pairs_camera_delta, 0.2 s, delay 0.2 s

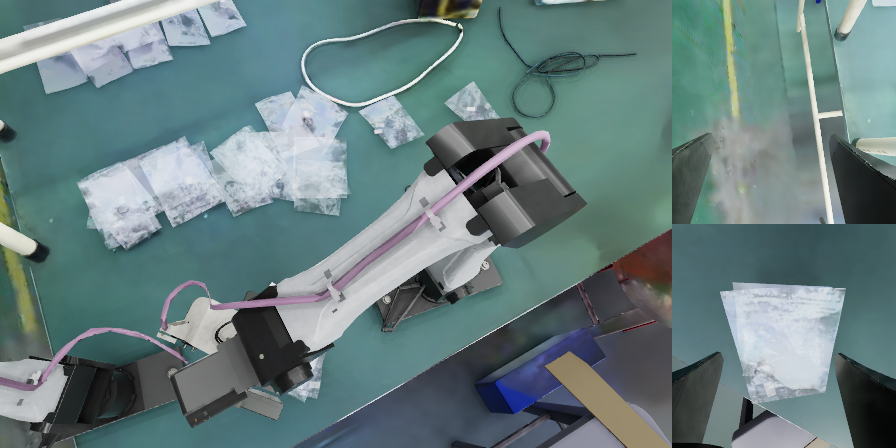R -81 202 621, -26 29 92, 35 -86 37, 86. L -672 -22 419, -30 -52 80, 94 -30 16, 87. Camera 709, 1 -38 -92

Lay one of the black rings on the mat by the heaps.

R: position x=+10 y=-51 z=+3 rotation rx=-0.7 ry=+2.7 rz=-0.9 grip=-6 | L: position x=+0 y=+0 z=+0 rotation rx=+0.0 ry=-0.1 rz=+0.1
